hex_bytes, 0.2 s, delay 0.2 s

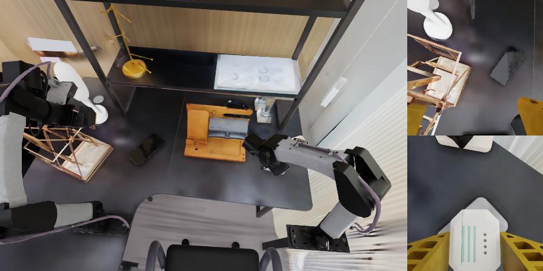R 307 785 341, 49 82 28, 52 -3 -85, 46. L -405 532 381, 4 89 46, 100 -1 -6, 94. Camera 842, 0 86 51, 100 0 0

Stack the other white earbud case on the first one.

7FA8038087F77FB804993800800800800800800000
